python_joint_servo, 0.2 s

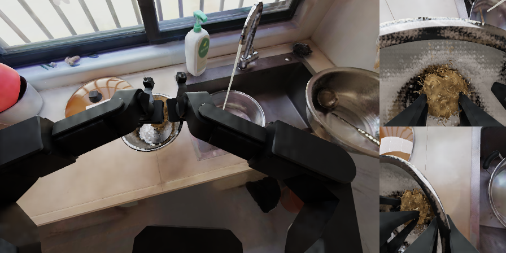R joints -87 15 79 -85 -100 -52 56, 557 34 330, 38 39 -84, 30 -91 -29, 10. L joints 93 -28 -89 89 108 57 -63, 544 100 308, 26 -19 -95, -7 -98 18, 37. Camera 247 -35 811, 47 4 -88, 4 -100 -2
right.servo_j([-1.512, 0.257, 1.372, -1.491, -1.747, -0.907, 0.977])
right.gripper.move(0.010)
left.servo_j([1.629, -0.485, -1.557, 1.556, 1.891, 0.994, -1.094])
left.gripper.move(0.037)

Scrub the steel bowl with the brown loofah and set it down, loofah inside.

right.servo_j([-1.508, 0.258, 1.372, -1.490, -1.746, -0.904, 0.974])
right.gripper.move(0.000)
left.servo_j([1.664, -0.465, -1.661, 1.549, 1.829, 1.017, -1.135])
left.gripper.move(0.020)
